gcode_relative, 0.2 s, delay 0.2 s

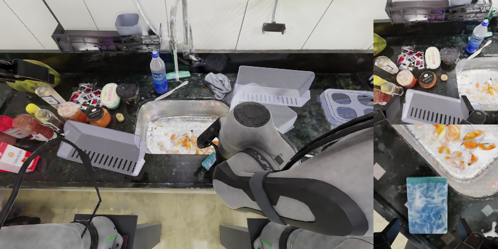R 254 -125 223, -1 -1 -100, 72 -70 0, 88. L 351 362 563, 51 1 -86, -3 -100 -2, 88. Camera 74 -3 863, 47 2 -88, 2 -100 -1

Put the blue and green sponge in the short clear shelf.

T1 G91 G1 X0.1 Y0.4 Z-0.3
